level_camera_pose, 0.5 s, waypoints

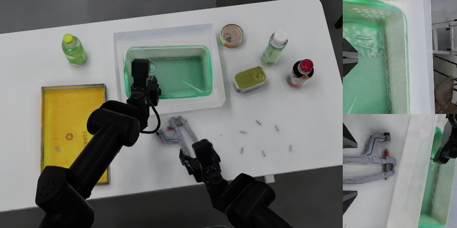R 68 1327 266, -31 65 70, 91 0 41, 63. L -64 1307 479, 15 71 69, 99 -10 -11, 3. Camera 1368, 0 96 27, 100 0 0
R517832316469565570591500541063 L484827370515571569599490489003

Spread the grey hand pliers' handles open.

R517832317470564570592500540002 L483819366515570569599490489026
